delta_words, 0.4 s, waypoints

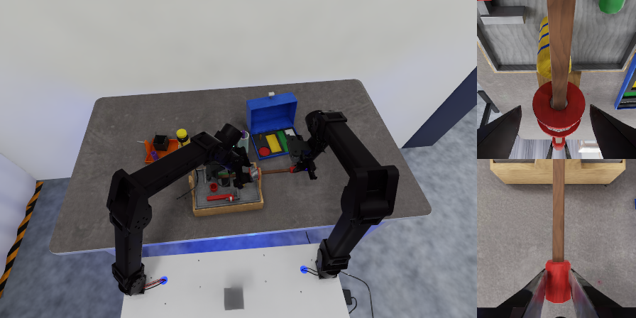R 195 751 456, -31 95 -4, -12 0 99, 22. L 36 745 434, 57 82 6, -12 1 99, 61. Camera 881, 0 83 55, 100 1 0

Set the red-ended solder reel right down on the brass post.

R left 1 tipaway 0 close 22 L right 8 down 12 away 2 tipleft 1 close 3
